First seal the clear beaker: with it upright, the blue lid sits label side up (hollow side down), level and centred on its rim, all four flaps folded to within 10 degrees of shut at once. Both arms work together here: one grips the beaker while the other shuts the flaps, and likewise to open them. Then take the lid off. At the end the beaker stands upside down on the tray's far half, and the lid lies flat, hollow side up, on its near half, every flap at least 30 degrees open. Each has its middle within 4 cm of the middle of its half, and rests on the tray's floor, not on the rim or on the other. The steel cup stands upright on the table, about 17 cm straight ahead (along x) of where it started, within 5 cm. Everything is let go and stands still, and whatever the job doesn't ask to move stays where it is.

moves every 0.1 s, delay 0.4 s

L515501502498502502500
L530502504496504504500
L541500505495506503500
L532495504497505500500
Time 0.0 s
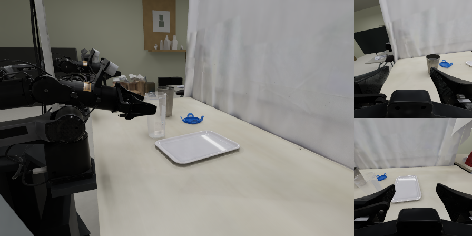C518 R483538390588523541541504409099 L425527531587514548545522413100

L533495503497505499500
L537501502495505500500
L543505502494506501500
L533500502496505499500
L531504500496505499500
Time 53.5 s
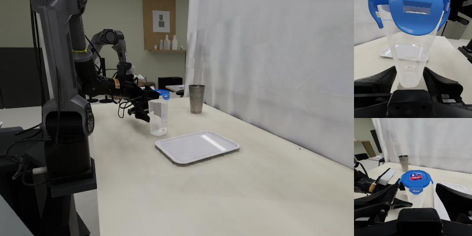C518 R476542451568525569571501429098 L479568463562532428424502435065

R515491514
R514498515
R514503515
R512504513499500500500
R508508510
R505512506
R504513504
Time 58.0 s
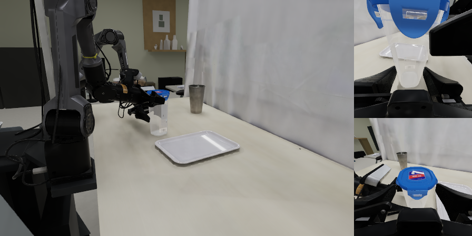C518 R480548456569527567570499428097 L479568463562532428424502435065

R499496495
R501496497
R501496498
R501496498
R501496498
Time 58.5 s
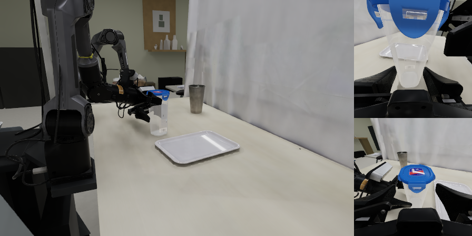C518 R478548454569527567570499428097 L479568463562532428424502435065

R501498499
hold
hold
hold
hold
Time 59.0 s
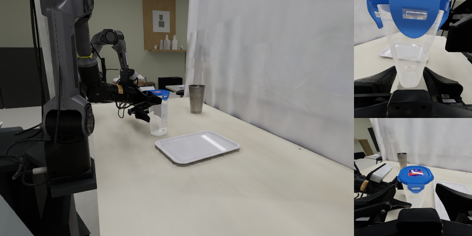C518 R478547453570525567569499428097 L479568463562532428424502435065

R502500502500500501494
R503500504500499501494
R502500504500499501488
R501500504500499501488
R500501504500499501488
R500501504500499501488
R500501504500499501488
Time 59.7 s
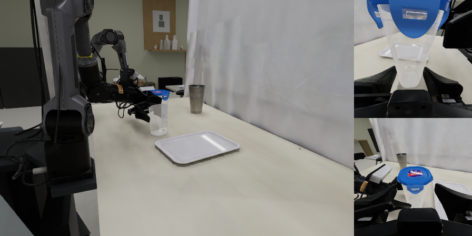C518 R478547453570525567569500428090 L479568463562532428424502435065

R499501504500499501491
R499500503500499500495
R499500502
R500501501
hold
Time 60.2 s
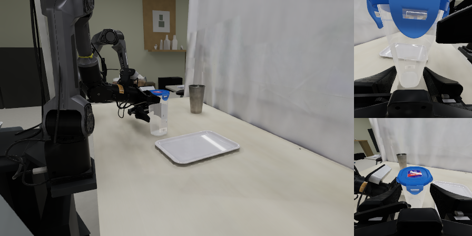C518 R479547453570525567569500428068 L479568463562532428424502435065

hold
R502501503
R504501505
R506501507500500500508
R506502508500500500508
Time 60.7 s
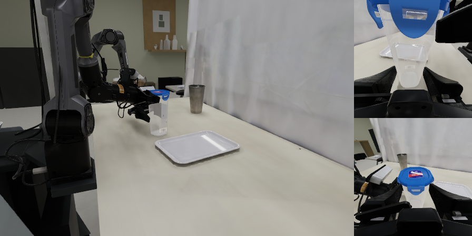C518 R478547454570525568570501428065 L479568463562532428424501435065

R506503507500500500505 L498500498
R506504506 L498500498
R506505506 L498500498
R505505506 L498500498
R503503504
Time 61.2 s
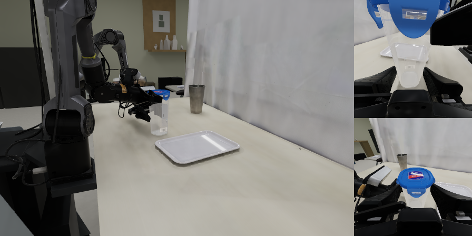C518 R480547456570524567569500428072 L480568463562532429425501434065

R501502502
hold
hold
R499501500499499500509
R499500500499500500509
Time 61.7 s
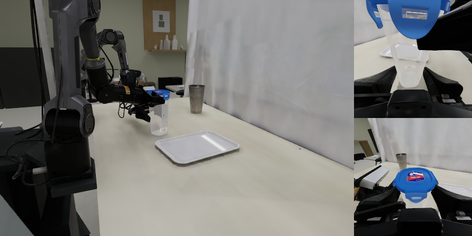C518 R483549458570524567569500428072 L480568463562532429424501435065

R500500500500500500514
R500500500500500500510
R500499499500500500513
R501499499500500500509
R497500496500500500505
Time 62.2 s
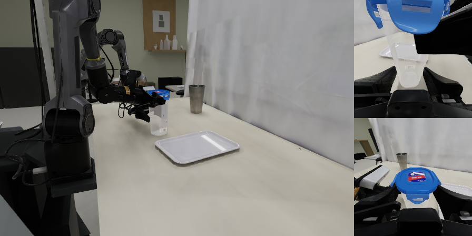C518 R482549458569525568570500428083 L479568463562532428424501435065

R493500492
R494500492
R494499490
R494498490
R493498490
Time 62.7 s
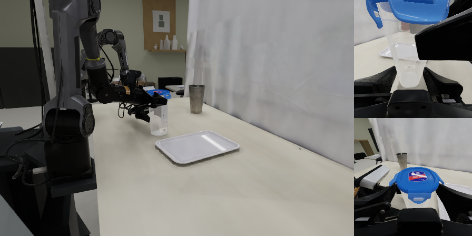C518 R482549458569525568570500428098 L479568463562532428424501435065

R494498490
R494498490
R494498489
R495497490
R498497492
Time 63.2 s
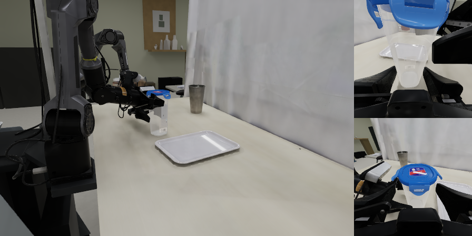C518 R479550456569526568570500429098 L479568463562532428424501435065

R500497494
R500497496
R500497496
R500497496
R501498497
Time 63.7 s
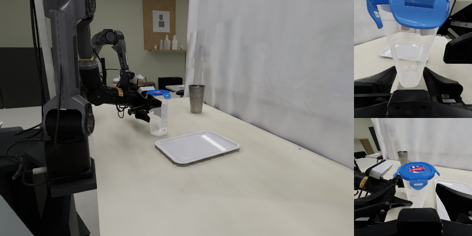C518 R477550454569526568570500429098 L479568463562532428424501435065

R500499498
hold
hold
hold
hold
